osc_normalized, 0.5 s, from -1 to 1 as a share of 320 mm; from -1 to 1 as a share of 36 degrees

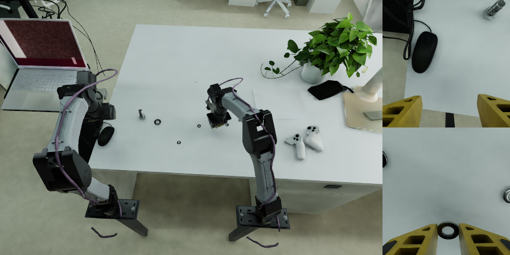R 417 -124 51, 6 2 -100, 40 -91 0, 18. L 314 363 224, 32 6 -94, 17 -99 0, 50. Camera -186 -18 935, 55 2 -83, 5 -100 1

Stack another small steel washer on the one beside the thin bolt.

[0.132, -0.142, -0.031, -0.010, 0.034, -0.191, 0.72, 0.000, 0.000, 0.000, 0.000, 0.000, 0.000, -0.07]
